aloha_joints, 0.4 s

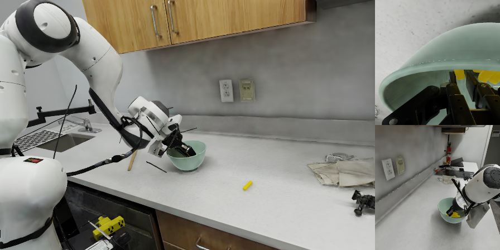R joints 49 19 -29 -131 -63 160 85, 569 174 31, 50 -27 -82, 13 96 -24, 19. Camera 107 -544 473, 51 80 -31, 81 -57 -15
[0.855, 0.334, -0.506, -2.280, -1.099, 2.788, 1.488, 0.22]

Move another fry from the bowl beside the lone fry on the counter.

[0.854, 0.330, -0.507, -2.289, -1.098, 2.792, 1.490, 0.22]
